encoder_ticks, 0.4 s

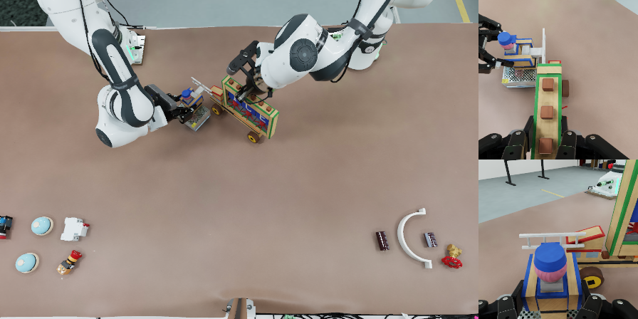R joints 35 22 -12 -130 59 101 -156, 282 -179 107, -66 57 -49, 65 76 1, 64. L joints -13 10 -38 -121 -30 130 101, 317 27 227, -32 -39 -87, -76 65 -1, 32. Camera 861 37 1038, -35 -2 -94, -1 100 -2
2448,2299,1913,575,2716,3201,273,64,1906,2162,1618,676,1709,3524,3192,32

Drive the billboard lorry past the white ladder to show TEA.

2405,2288,1957,564,2703,3227,283,24,1876,2169,1610,674,1715,3556,3142,0
